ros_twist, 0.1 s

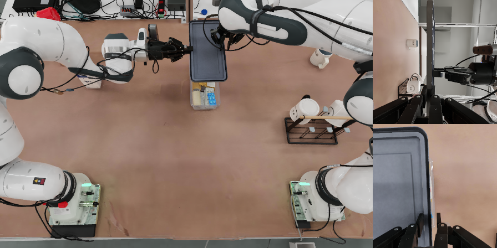R 539 -130 293, 0 0 -100, 2 -100 0, 26. L 536 13 280, 2 -100 0, 1 0 100, 10. Camera -85 18 1038, 36 1 -93, 0 -100 -2

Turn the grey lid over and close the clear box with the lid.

right_twist: {linear: {x: -0.025, y: -0.072, z: 0.101}, angular: {x: 0.21, y: -0.02, z: -0.01}}
right_gripper: {position: 0.026}
left_twist: {linear: {x: 0.000, y: 0.000, z: 0.000}, angular: {x: 0.00, y: 0.00, z: 0.00}}
left_gripper: {position: 0.000}
